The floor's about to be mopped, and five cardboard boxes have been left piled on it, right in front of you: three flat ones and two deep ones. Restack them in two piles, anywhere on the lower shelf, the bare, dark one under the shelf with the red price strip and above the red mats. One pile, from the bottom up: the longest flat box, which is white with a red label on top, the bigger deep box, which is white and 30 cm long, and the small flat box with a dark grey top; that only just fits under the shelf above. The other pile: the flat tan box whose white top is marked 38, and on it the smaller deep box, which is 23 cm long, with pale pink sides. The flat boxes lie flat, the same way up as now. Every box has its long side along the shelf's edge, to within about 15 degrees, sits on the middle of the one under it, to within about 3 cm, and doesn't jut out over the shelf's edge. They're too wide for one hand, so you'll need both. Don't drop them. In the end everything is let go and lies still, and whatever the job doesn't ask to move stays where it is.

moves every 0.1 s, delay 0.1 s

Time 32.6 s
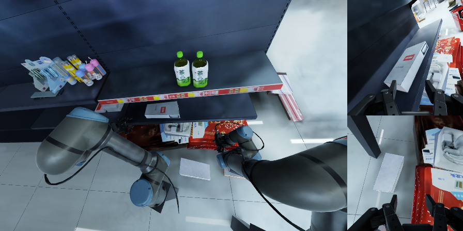C557 R532743322454589506496491600061 L379702371575534556537547420061

hold
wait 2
R506503500499501500500
R523511501499502500500
R548522501497504501500
R573534498496505502500
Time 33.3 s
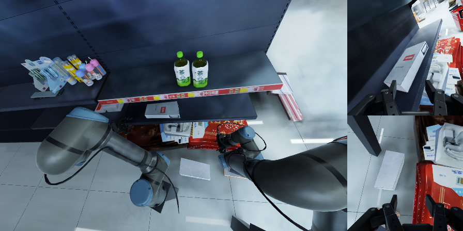C557 R537745322455589506498492600061 L379702371575534556537547420061

R592542491496507503500
R605549481496508504500
R611552469496509505500
R610553457496510507500
R604552446498511508500
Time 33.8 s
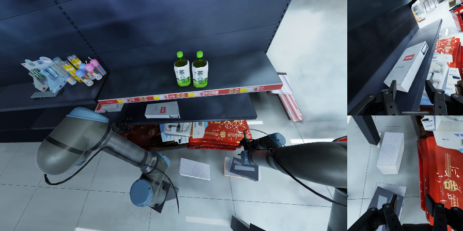C557 R582765314450587507510498599061 L379702371575534556537547420061

R593550439499512509500
R581546435500511509500
R566541437501511508500
R550533443502509507500
R533525455502508505500
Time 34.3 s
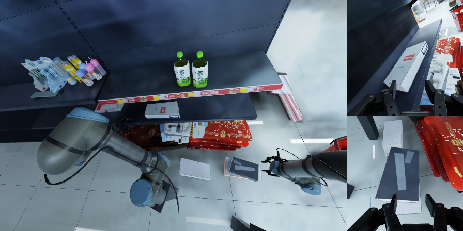C557 R620786287441579516527501596061 L379702371575534556537547420061

R519515472502504504500
R507508488
R501503497
R499501499
R500501499
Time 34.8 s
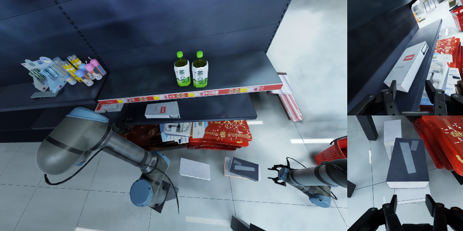C557 R627791277439576521532500595061 L379702371575534556537547420061

hold
L506502500499502500500
L522510501497507501500
L544521500494513503500
L566532498491519506500
L582541492487524508500
L592549484485529511500
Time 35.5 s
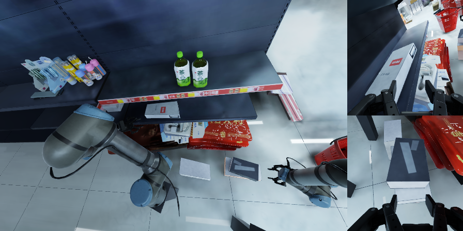C557 R627791277439576521532500595061 L397710370582542538520541411061

L595554475484531515500
L594557467485532519500
L588557460486532522500
L579555456489531524500
L568551454492529526500
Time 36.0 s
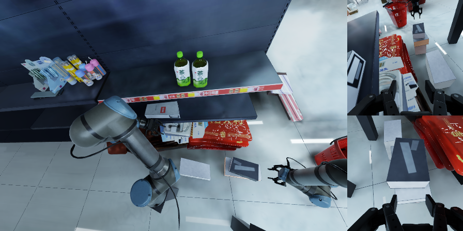C557 R627791277439576521532500595061 L439735356572568485465516408061

L557546456495526527500
L547539459498524526500
L537532465501521524500
L529525471504518521500
L522519477505514517500
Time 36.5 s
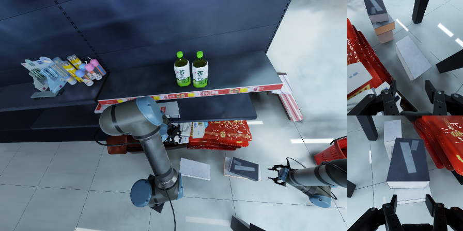C557 R627791277439576521532500595061 L463754337528588461431490429061

L516513484504510512500
L509507491503506507500
L504503497501502503500
hold
hold
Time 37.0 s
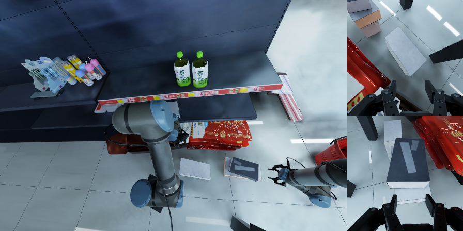C557 R627791277439576521532500595061 L468759332509592463424482437061

hold
hold
L505503502
L519511506501497496500
L539522511501494492500
L560532514501490487500
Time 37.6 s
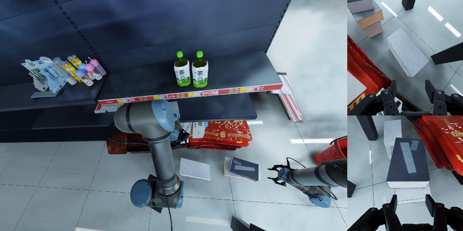C557 R627791277439576521532500595061 L473761333513592463426485435061

L577540513500488484500
L590545508498486480500
L597547501495486478500
L600546490492486476500
L598543478490487475500
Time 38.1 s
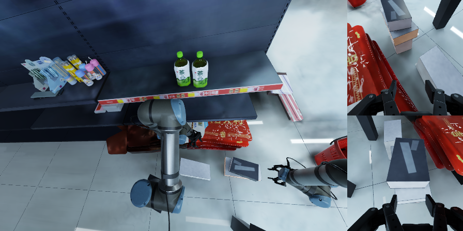C557 R627791277439576521532500595061 L511780337546582467439502421061

L591538466488489475500
L580532456486491476500
L566525449484494478500
L551519447485495481500
L537513452487497484500
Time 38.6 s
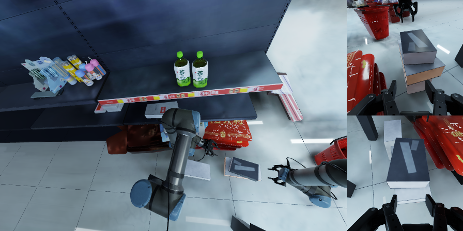C557 R627791277439576521532500595061 L548796319577551462453505412061

L524509460489498488500
L513505475493500493500
L505502488497500497500
L501500498
hold
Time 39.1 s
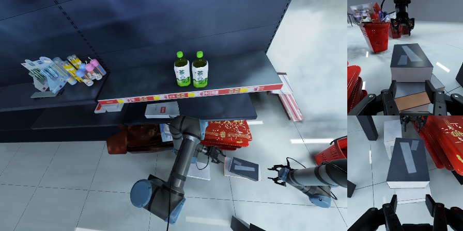C557 R627791277439576521532500595061 L557799306584534458456500410061

hold
hold
R498503500 L502502499
R496507501 L503504498
R495511502 L505506496
R494512502 L505507495
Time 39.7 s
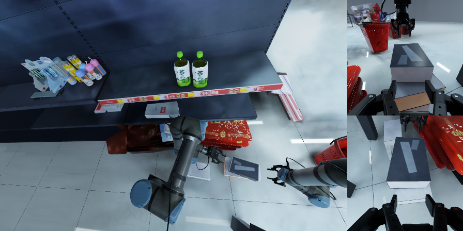C557 R626793277439576521532500595061 L557800306584534459456500410061

R494512502 L506507494
R493512502 L506507494
R494512502 L506507495
R493513502 L506508495
R494512502 L506507495
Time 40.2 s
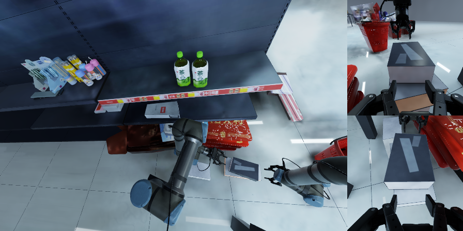C557 R624799277439576521532500595061 L560803303584534459456500410061

R493512502 L505507495
R496508502 L503504496
R496507502 L503505496
R496507502 L504504496
R495508502 L504505497500501500500
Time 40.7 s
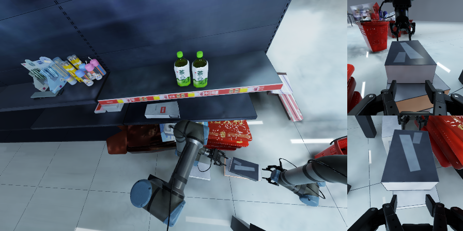C557 R622803278439576521532500595061 L562805302584534459456500410061

R495507502 L504504497
R496506502 L504504497
R495506502 L504504497
R496505502 L503503497
R496504502 L504503497
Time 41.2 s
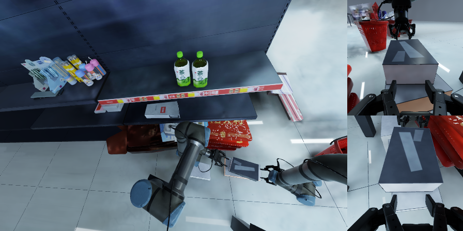C557 R620806279439576521532500595061 L564807301584534458455500411061

R496503502 L504502497
R495502502 L504502497
R496502502 L503501498
R496501501 L503501498
R496502501 L503501498
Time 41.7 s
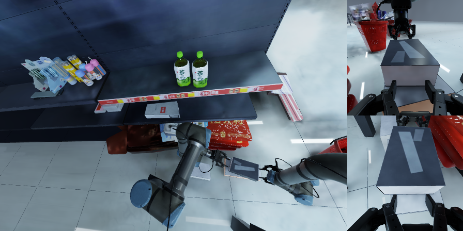C557 R618807279439576521532500595061 L565808300584534458455500411061

R497501501 L502502498
R497501501 L502501498
R497500501 L502501498
R496500501 L502500498
R496500500 L502501498
